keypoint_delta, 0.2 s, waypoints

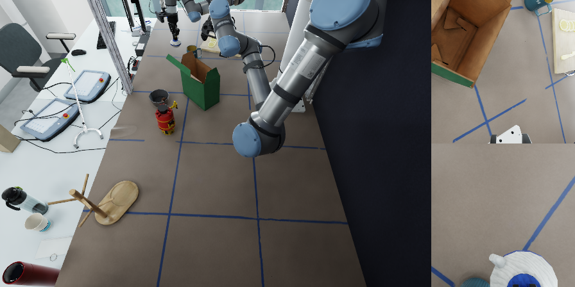R -279 852 1515, -2 100 -5, -52 3 85, 15. L 69 638 1007, 17 87 47, 30 -50 81, 30. Camera 1008, 1 82 57, 100 -1 0

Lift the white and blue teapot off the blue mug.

R485569506492501510506500485 L500500500498502497501498504
